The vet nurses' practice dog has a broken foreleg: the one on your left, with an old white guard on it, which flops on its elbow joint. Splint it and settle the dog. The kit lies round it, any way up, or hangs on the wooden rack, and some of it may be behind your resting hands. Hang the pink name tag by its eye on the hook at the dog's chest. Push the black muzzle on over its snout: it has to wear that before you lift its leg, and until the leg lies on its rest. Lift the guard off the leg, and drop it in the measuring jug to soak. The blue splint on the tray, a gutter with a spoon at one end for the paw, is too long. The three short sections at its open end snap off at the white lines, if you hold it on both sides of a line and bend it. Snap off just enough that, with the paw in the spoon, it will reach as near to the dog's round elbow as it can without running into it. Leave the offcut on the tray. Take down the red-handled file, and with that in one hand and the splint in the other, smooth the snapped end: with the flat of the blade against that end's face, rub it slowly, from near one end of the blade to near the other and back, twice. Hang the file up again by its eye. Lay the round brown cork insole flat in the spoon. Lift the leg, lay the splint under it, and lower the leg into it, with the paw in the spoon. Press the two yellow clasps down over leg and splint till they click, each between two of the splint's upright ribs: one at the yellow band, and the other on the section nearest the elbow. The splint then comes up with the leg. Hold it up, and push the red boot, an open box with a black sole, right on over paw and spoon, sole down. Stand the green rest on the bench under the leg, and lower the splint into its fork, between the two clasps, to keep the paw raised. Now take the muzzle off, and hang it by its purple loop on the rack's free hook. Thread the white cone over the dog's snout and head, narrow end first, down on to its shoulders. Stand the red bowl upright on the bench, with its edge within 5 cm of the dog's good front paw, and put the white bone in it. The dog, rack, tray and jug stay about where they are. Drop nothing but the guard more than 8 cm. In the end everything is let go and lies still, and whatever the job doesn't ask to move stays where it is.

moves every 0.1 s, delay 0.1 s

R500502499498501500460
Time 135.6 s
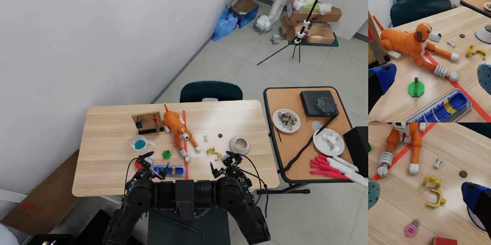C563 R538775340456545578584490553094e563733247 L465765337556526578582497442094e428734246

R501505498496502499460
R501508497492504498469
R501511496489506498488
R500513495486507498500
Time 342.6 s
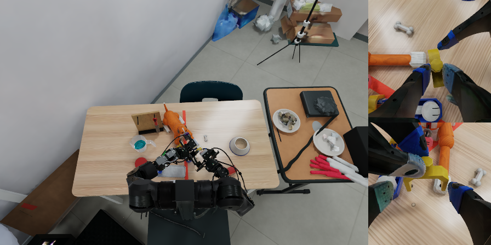C563 R513803355445544571577493563063e558750275 L513797356567565536551496414013e438748304

R508494490 L481499501500505503490
R505496493 L474498502500507504490
R502498496 L481498503501504503490
R502500497 L485499502501504502490
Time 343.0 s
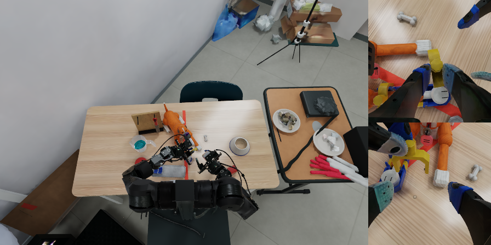C563 R516801351445544571577493564063e561748272 L505797357566568532546498411013e433745304

R501500498 L486500501500505501490
L482501503500504503490
L486501503501503502490
L492500502
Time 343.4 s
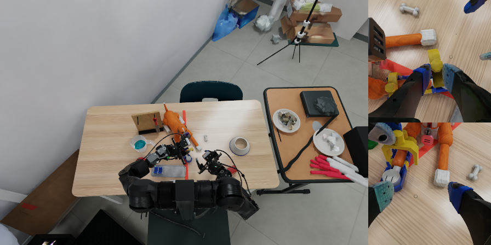C563 R516801351445544571577493564063e561748272 L500797356566569528540499408013e430744305

L493502501500501501490
L493503501500502501490
L492504502
L492505502501502502490
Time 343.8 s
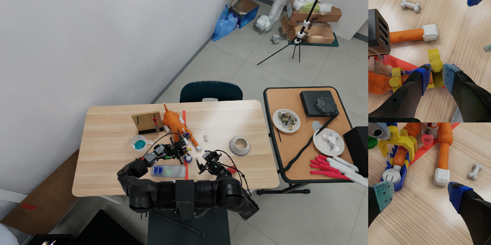C563 R516801351445544571577493563063e561748271 L497798357566570527539499408013e429743305

L495504500
L497504500
L499505500
L499504500
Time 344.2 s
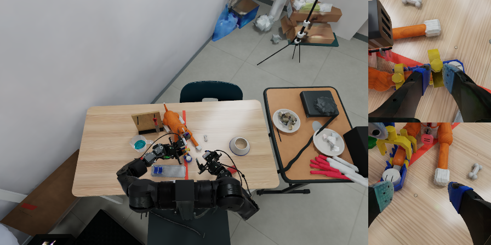C563 R516801351445544571577493563063e561748271 L496799357566571527538500407013e429742305

L500502500
hold
hold
L502500499
L502500499
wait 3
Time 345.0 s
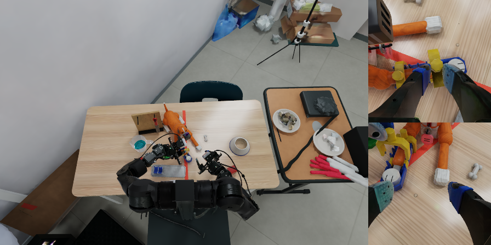C563 R516801351445544571577493563063e561748271 L495800357565571527537500407013e429743305

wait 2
L500501500
L499502500
L499504500
L499506500
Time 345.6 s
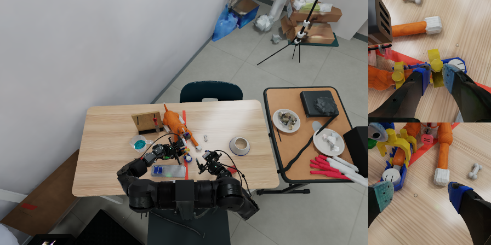C563 R516801351445544571577493563063e561748271 L495800357565571527537501407013e429743305

L499508500
L498509499
L498508499
L499507499
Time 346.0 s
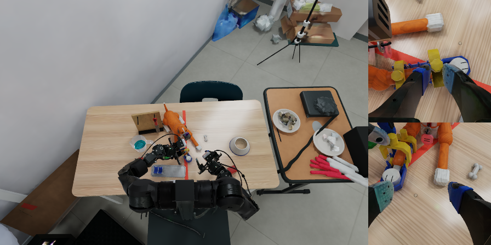C563 R516801351445544571577493563063e561748271 L495803358565571527537501407013e430743305

L500507499
L500505499
L500504499
L500502499
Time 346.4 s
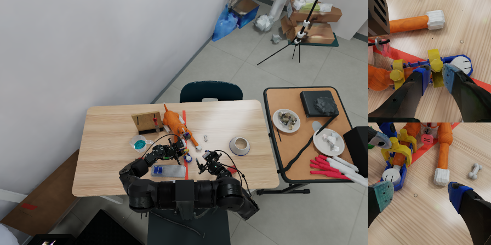C563 R516801351445544571577493563063e561748271 L495804358565571527537501407013e431744305

L500502499
hold
hold
hold
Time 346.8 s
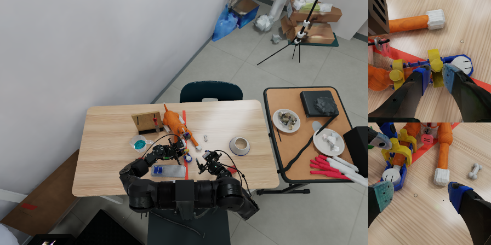C563 R516801351445544571577493563063e561748271 L495805358565571527537501407013e431744305

hold
L500501498
L500501498
L500502498
L499503499
L500505499
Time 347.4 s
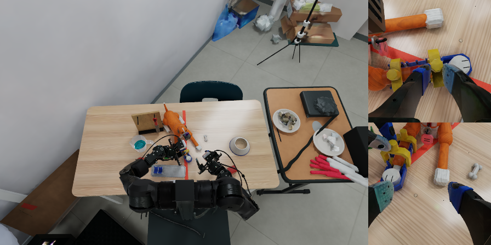C563 R516801351445544571577493563063e561748271 L495805357566571526537501407013e431744305

L499506499
L500506498
L499508497
L499508497
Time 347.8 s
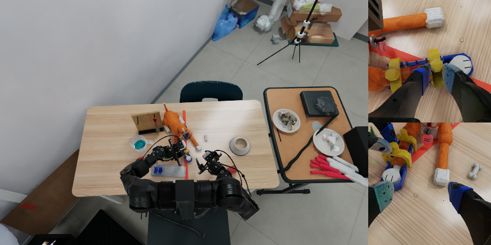C563 R516801351445544571577493563063e561748271 L495806357566570527537501407013e432744305

L499508497
L500507497
L500505497
L499503497
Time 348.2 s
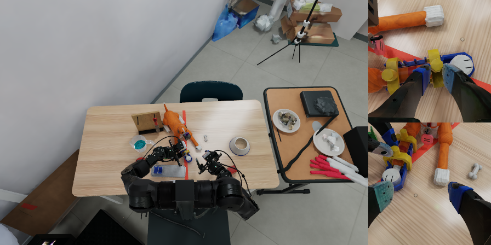C563 R516801351445544571577493563063e561748271 L495808357566570527537501407013e433745305

L499502498
L499502498
L499502498
L499502498
L499502499
hold
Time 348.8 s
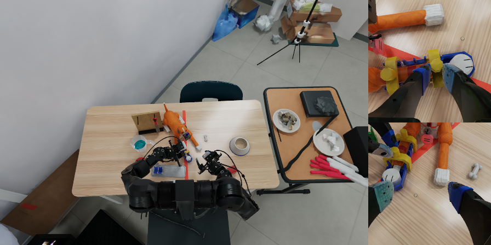C563 R516801351445544571577493563063e561748271 L495809357566570527538501407013e433745305

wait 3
L500502499
L499503499
L499505499
L499506498
L499507497
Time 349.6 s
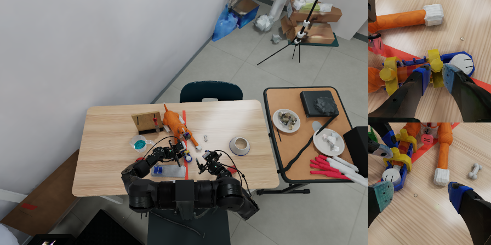C563 R516801351445544571577493563063e561748271 L495809357567569527537500407013e433745305

L499508497
L499509497
L499509496
L498509496
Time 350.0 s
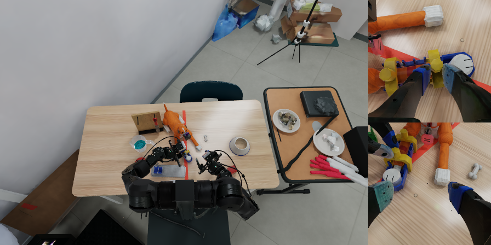C563 R516801351445544571577493563063e561748271 L496809357568568527537500407013e434745305

L498509496499501503490
L498509496499501503490
L498509496499501504490
L498509496500500504490
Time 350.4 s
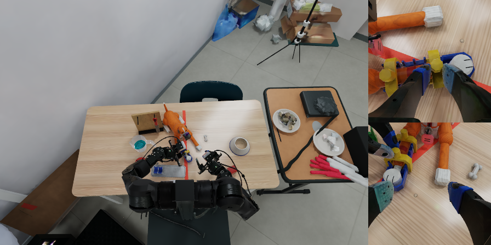C563 R516801351445544571577493563063e561748271 L496809357569567527537499407013e434745305

L498509495500500504490
L498509495500500504490
L498509495499500504490
L498509495499500504490
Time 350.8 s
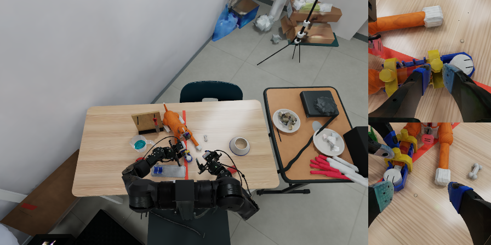C563 R516801351445544571577493563063e561748271 L496809357569567527537500407013e434745305

L497509495499500504490
L497509495499500504490
L497509496499500504490
L497509495499500504490
L497508496499500504490
L497508496499500504490
L497507497499500504490
L496506498499500504490
L496505499499500504490
L496504500499500503490
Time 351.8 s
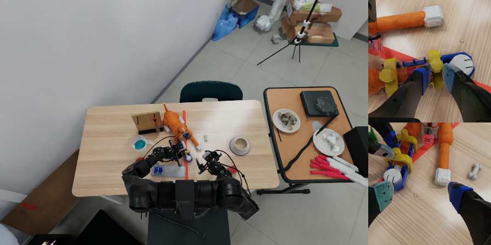C563 R516801351445544571577493563063e561748271 L496809357569568527537500407013e434745306

L495504500500500503490
L495504501
L495504500
L496504500
L496504500
L496504500
L496504500
L496504500
L496504500
L496504500
L496504500
L496504500
L496504500
L496504500
L496504500
L496504500
L496504500499500502490
L496503501498500501490
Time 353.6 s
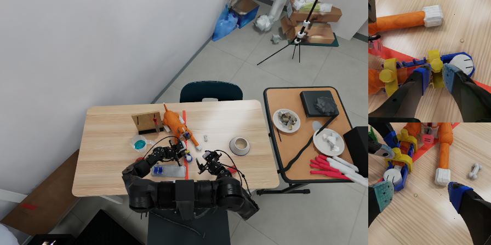C563 R516801351445544571577493563063e561748271 L496809357568568527537499407013e434745306

L495503501497500501490
L496503501496500500490
L496502501496499499490
L496502501496499499490
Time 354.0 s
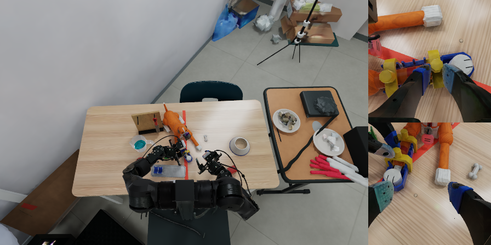C563 R516801351445544571577493563063e561748271 L496809357569568523536496407013e435745307

L496501501496499499490
L496501501496500499490
L497500502496500498490
L497501502496499498490
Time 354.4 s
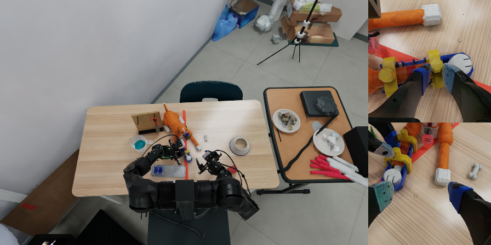C563 R516801351445544571577493563063e561748271 L496809357571567519535489407013e436744308

L497501502497499498490
L497502501
L498502501
L498503500
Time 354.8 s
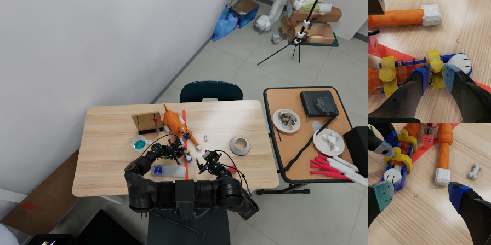C563 R516801351445544571577493563063e561748271 L495809357573566518535486407013e437744309

L498504499
L497505499
L497505499
L497505499
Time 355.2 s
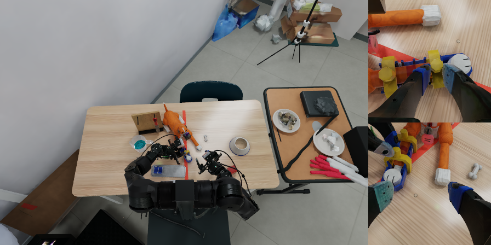C563 R516801351445544571577493563063e561748271 L495809357574565518535485407013e437744309

L497505499
L497505499
L497505499
L497505499
L497505499
L497505499
L497505499
L497505499
L497505499
L497505499
L497505499
L497505499
L497505499501499503490
L497505499501499503490
L498504498502499503490
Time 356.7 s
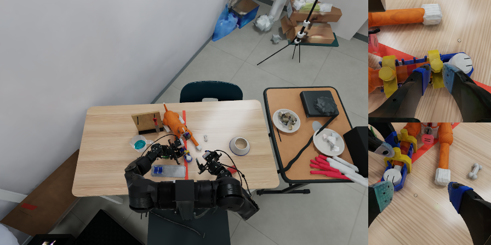C563 R516801351445544571577493563063e561748271 L495810358573566518535486407013e437744309

L498504498503500503490
L498504498504500504490
L498504498504500504490
L497504498504499505490
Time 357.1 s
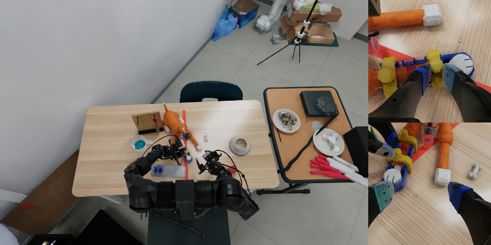C563 R516801351445544571577493563063e561748271 L496810357571567521535491407013e436745308

L497504498505499505490
L497503499504499504490
L497502499503499503490
L496502499502499503490
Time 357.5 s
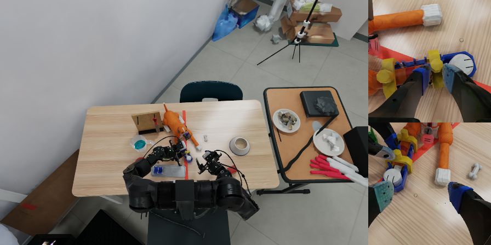C563 R516801351445544571577493563063e561748271 L496810357568568525536499407013e435745306

L497501499
L497500500
L497500500
L497500500
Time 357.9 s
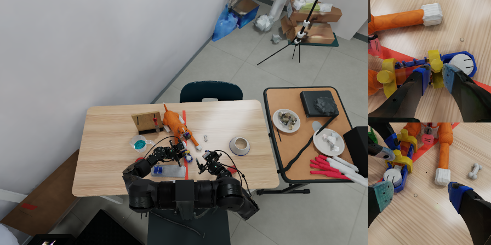C563 R516801351445544571577493563063e561748271 L496810357567569526536500407013e434745306

L497500500
L497500500
L497500500
L497500500
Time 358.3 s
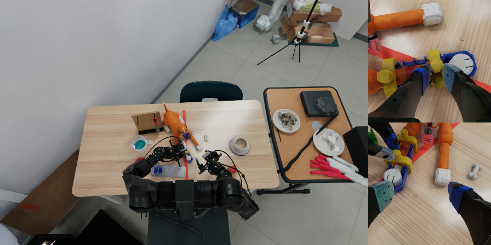C563 R516801351445544571577493563063e561748271 L496810357567570526536500407013e434745306

L498500501
hold
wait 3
R506500499500501500513
R512499497500501500513
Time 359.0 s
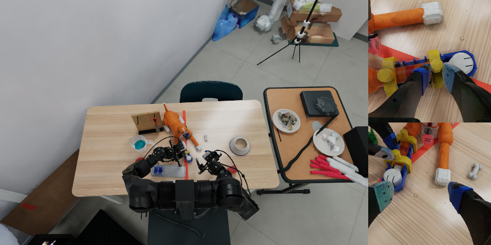C563 R516801351446544571577493563065e561747271 L496810357567569526536500407013e434745306

R524498493500502500507
R532496491
R522498493
R523498493499502500500
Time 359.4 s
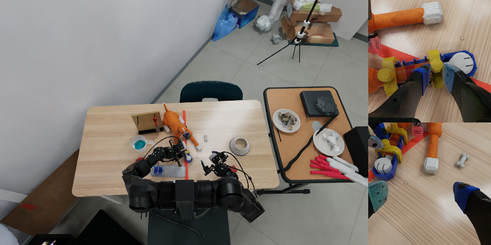C563 R527800349448545573579492561075e566743268 L496810357567569526537500407013e434745306

R528498490499502501500
R536500487499502500500
R536500488499503500500
R536503485498504500500
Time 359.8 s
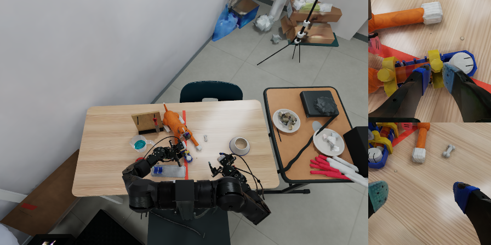C563 R537799345449544574581494559075e570740267 L496810357567569526537500407013e434745306

R535503484498504500500
R535504482498504501500
R534506481498504501500
R534508481497504500500
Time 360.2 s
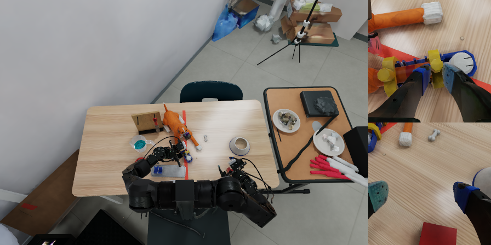C563 R552800339453545576584496554075e573735264 L496810357567569526537500407013e434745306

R531510478497505500500
R528512477498506500500
R522513477497505501500
R513509485498503501500
